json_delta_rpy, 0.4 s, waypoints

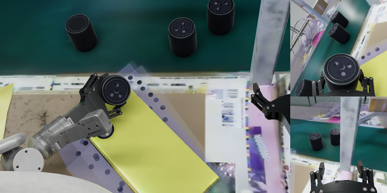R 363 -328 183, 94 25 -24, 27 -96 2, 71. L 411 23 95, 79 -55 -29, -57 -46 -69, 70. Camera -19 -197 832, 48 16 -86, 6 -99 -15

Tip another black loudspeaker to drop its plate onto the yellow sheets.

{"left": {"position": {"x": -37.6, "y": 6.5, "z": -5.2}, "rotation": {"roll": 11.0, "pitch": -7.6, "yaw": -5.9}, "grip": 0.41}}
